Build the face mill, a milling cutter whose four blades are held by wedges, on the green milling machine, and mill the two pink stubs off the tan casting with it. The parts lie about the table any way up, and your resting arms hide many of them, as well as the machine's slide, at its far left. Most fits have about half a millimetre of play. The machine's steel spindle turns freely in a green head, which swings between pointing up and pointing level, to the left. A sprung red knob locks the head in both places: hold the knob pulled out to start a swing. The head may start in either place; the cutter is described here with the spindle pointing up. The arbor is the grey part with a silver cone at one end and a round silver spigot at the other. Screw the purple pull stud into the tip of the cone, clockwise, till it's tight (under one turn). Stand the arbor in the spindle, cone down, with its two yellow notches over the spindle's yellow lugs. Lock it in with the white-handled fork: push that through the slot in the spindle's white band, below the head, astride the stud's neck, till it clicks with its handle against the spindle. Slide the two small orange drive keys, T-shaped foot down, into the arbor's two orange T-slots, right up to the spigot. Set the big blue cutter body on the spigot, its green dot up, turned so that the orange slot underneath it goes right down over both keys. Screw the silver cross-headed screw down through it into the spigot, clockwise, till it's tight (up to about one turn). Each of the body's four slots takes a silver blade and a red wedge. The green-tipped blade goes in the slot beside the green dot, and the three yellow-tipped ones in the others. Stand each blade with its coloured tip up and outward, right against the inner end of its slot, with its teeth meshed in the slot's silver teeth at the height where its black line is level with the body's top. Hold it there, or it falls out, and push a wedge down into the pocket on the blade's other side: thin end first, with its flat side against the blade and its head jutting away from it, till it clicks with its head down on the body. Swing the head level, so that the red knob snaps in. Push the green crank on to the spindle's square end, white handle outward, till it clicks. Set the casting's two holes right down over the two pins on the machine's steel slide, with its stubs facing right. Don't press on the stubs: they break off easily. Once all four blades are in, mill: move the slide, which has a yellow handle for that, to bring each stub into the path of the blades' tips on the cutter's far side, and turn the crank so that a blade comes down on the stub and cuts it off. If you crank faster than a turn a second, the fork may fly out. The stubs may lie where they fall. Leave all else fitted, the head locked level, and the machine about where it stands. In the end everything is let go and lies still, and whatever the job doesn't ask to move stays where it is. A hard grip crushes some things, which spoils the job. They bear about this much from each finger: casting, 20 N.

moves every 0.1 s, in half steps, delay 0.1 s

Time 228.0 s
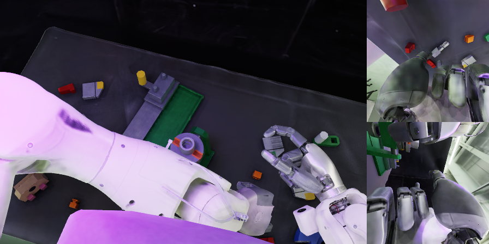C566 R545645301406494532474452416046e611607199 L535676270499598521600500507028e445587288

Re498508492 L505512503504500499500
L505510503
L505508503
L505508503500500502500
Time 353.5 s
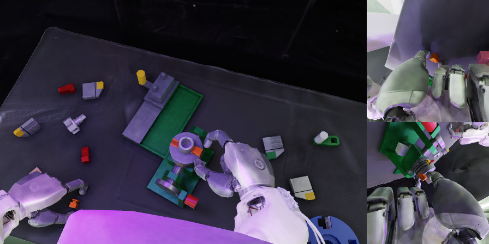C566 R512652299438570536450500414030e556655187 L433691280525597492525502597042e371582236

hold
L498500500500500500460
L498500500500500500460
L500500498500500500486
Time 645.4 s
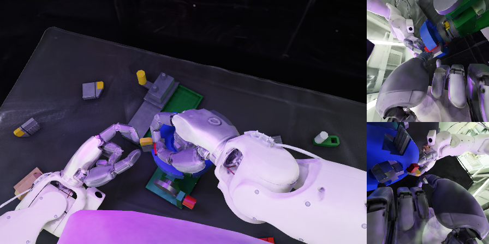C566 R488632299428569500500500400000e595578241 L476648302599495509491504600018e386628217

R498492500 L494502501
R500496500
Le504506491
Le504506491
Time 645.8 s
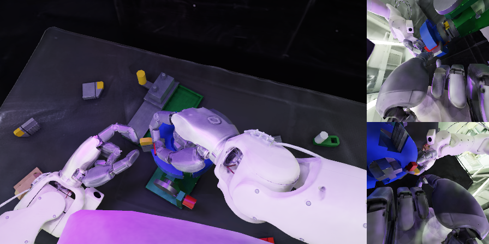C566 R488631299428569500500501400000e595577241 L475648302600495509491504600018e385628217

hold
hold
hold
hold
hold
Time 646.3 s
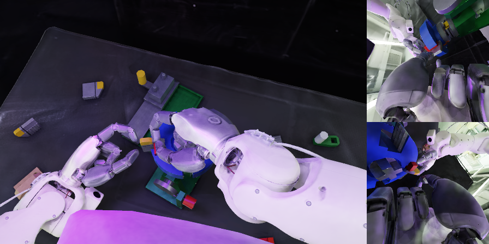C566 R488631299428569500500501400000e595577241 L475648302599496509491504599018e386628217

hold
R508500508
R518502515
R522504516
R522504518
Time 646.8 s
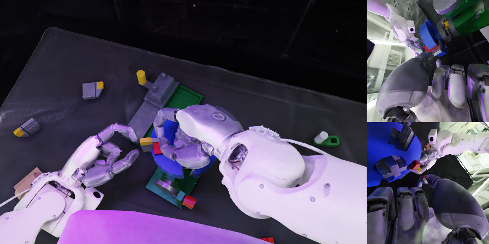C566 R491631301428569501500501400000e596577240 L475648302599496509491504600018e386629216

R522504518
R522506516
R515504511
R515504511
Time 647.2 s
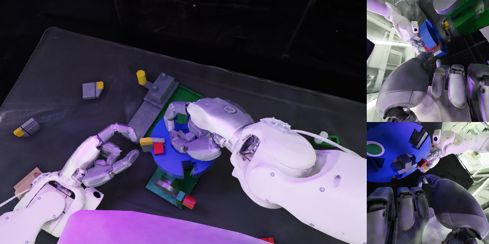C566 R495632304428569501500501400000e597578238 L475648302599496509491504600018e386629216

R520504514
R522504516
R520504516
R520506514
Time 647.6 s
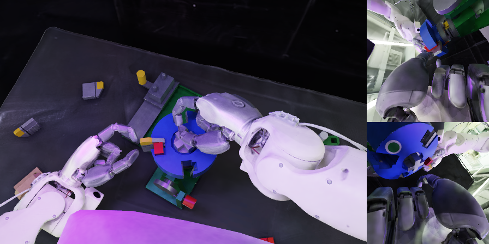C566 R499633307428569501500501400000e598578238 L475648302599496509491504600018e386629216

R517504513
R515504511
R510504508
R510506506
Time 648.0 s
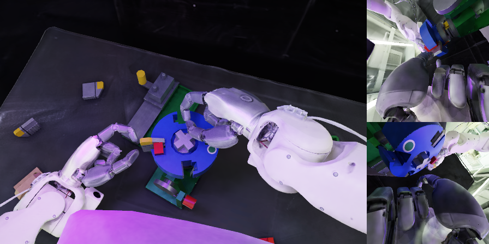C566 R503634310428569501500501400000e598578237 L475648302599496509491504600018e386629216

R509508504
R507510505
R505508505
R505508505
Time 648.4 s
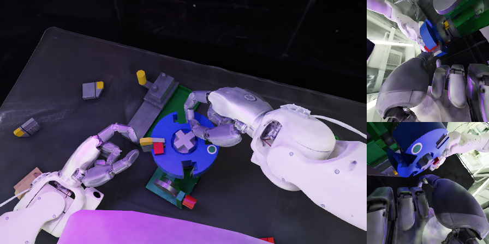C566 R504635311428569501500501400000e598579237 L475648302599496509491504600018e386629216

R505508505
R505506503
R504506501
R505506503
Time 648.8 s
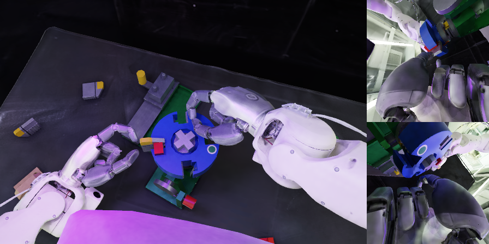C566 R505637312428569501500501400000e598580237 L475648302599496509491504600018e386629216

R505506503
R502506502
R503504503
R505504503
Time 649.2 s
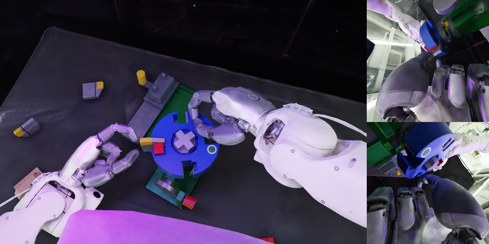C566 R506638313428569501500501400000e598580237 L475648302599496509491504600018e386629216

R504506501
R503506503
R503506503
R502506502
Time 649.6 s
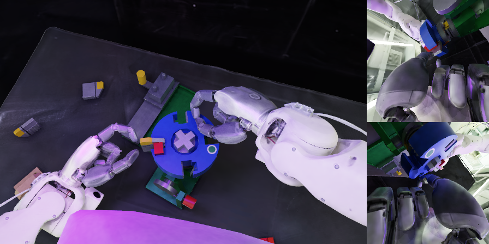C566 R507639314428569501500501400000e598581237 L475648302599496509491504600018e386629216

R502504502
hold
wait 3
R500504500
R500506500
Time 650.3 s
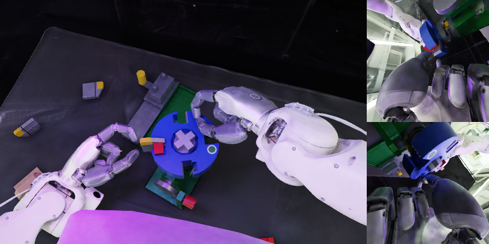C566 R508640314428569501500501400000e598581238 L475648302599496509491504600018e386629216

R500506500
R500506500
R500506500
R500504502
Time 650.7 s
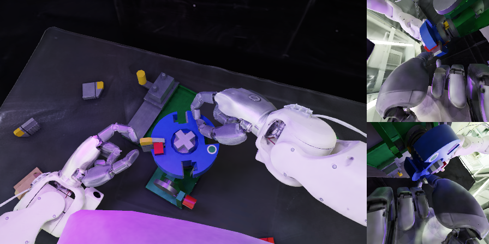C566 R508641314428569500500501400000e598582238 L475648302599496509491504600018e386629216

R500506502
R500506500
R500506500
R500500500
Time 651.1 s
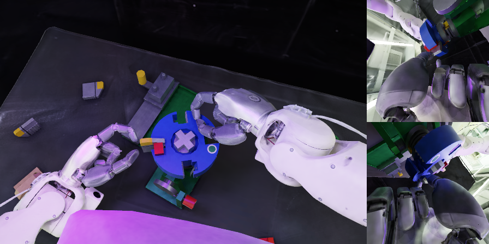C566 R508642314428569501500501400000e598582238 L475648302599496509491504600018e386629216

hold
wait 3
R500502500
R500504500
R510504492
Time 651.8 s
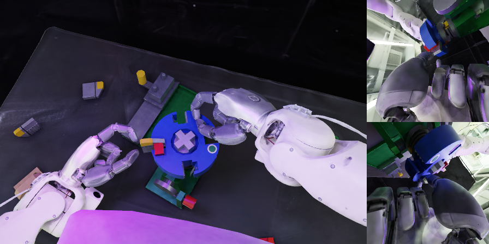C566 R508642314428569501500501400000e598582238 L475648302599496509491504600018e386629216

R519504483
R514504489
R511502487
R516502480
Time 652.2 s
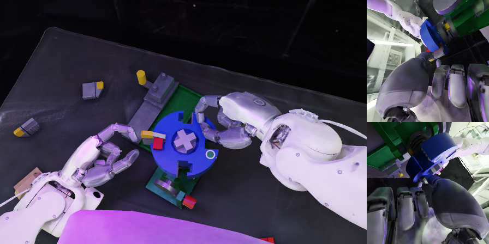C566 R510642312427569501500501400000e600582236 L475648302599496509491504600018e386629216

R511504487
R509504486
R511502477
R509504486
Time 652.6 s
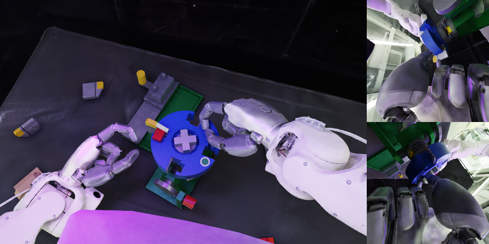C566 R512642308427569500500501400000e602582232 L475648302599496509491504600018e386629216

R505504487
R506502480
R506504482
R503504487
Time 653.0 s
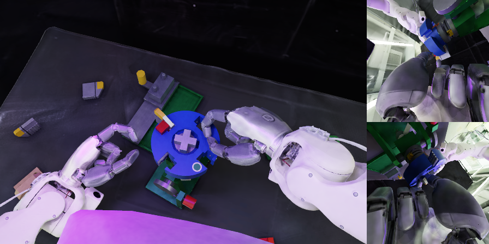C566 R513642304427569500501501400000e604581230 L475648302599496509491504600018e386629216

R501504487
R501504485
R503504487
R502504489
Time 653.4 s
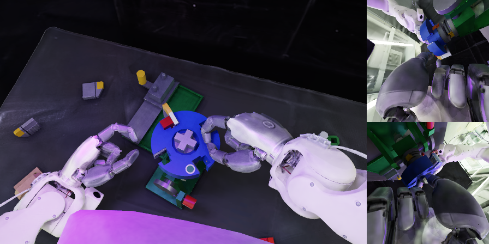C566 R513642301427569500500501400000e605581228 L475648302599496509491504600018e386629216

R500504490
R500504490
R500504492
R501504494
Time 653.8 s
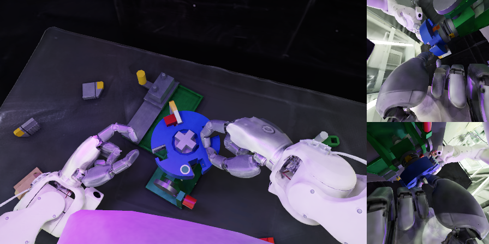C566 R512642299427569500500501400000e605581227 L475648302599496509491504600018e386629216

R501504494
R501504496
R499504496
R499504494
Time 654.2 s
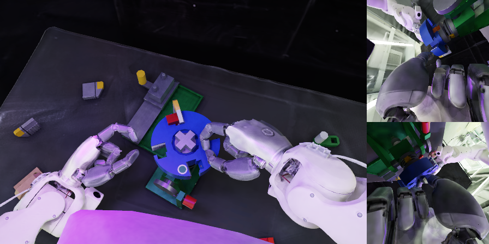C566 R512642298427569501500501400000e606581226 L475648302599496509491504600018e386629216

R498502492
R499502494
R499504494
R497504495
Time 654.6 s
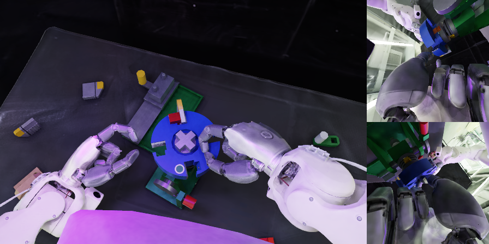C566 R511642296428569501500501400000e606581226 L475648302599496509491504600018e386629216

R497504495
R496504493
R499504494
hold
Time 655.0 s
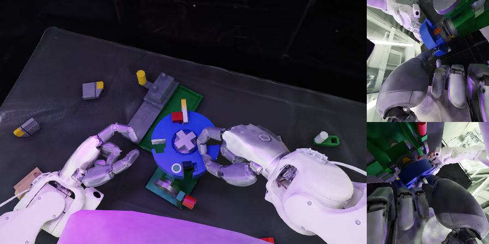C566 R510642295427569501500501400000e606581226 L475648302599496509491504600018e386629216

hold
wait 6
R502482500
R502462500
R500472502
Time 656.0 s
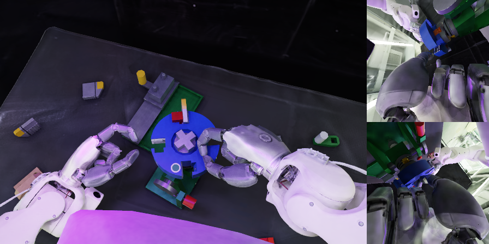C566 R511640295428569500500500400000e606580225 L475648302599496509491504600019e386629216

R500492502
hold
hold
R507488505499506515500
R516476507499512531500
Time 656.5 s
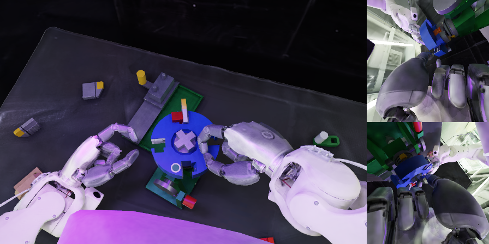C566 R511637295426568501499500400000e607580223 L475648302599496509491504600019e386629216

R528474508500516535538
R537476508502518534538
R534486507501514522521
R530494504501510512500
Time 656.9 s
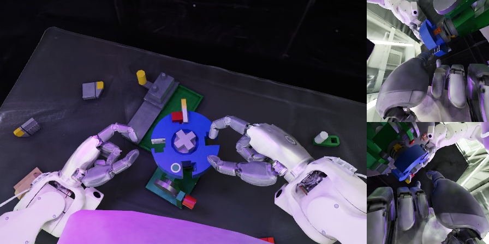C566 R517632296413548509488498401035e610585216 L475648302599496509491504600019e386629216

R528494504502508510500
R528494504502508510500
R528494504502510510500
R527494502500510510500
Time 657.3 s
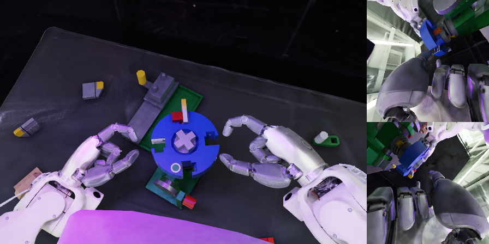C566 R523631297410541515482498402036e612586211 L475648302599496509491504600019e386629216

R527496500502508508500
R529498500503508503500
R529500500501506504500
R529500500501506504500
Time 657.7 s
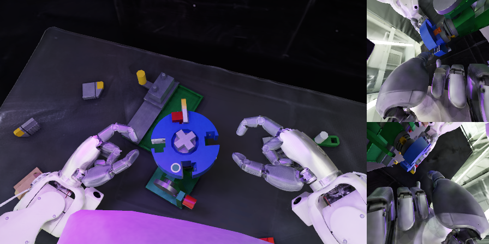C566 R529631297410537521476498403036e613588206 L475648302599496509491504600019e386629216

R529500500501508504500
R526498498501508504500
R528500498501508504500
R529500500503506503500
